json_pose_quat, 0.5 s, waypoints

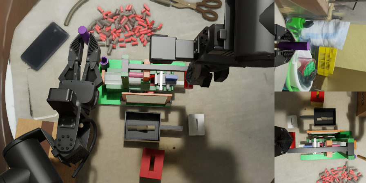R 351 -165 220, 3 11 -99, 97 -24 0, 0. L 474 51 235, 95 -29 -11, -27 -96 10, 18. Camera 176 -3 1005, 20 -4 -98, -20 -98 0
{"right": {"position": [0.351, -0.165, 0.220], "rotation": [0.036, -0.787, -0.614, -0.047], "gripper": 0.000}, "left": {"position": [0.474, 0.051, 0.235], "rotation": [0.131, 0.742, -0.070, 0.654], "gripper": 0.018}}

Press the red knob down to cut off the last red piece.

{"left": {"position": [0.472, 0.030, 0.222], "rotation": [0.113, 0.724, -0.116, 0.671], "gripper": 0.000}}
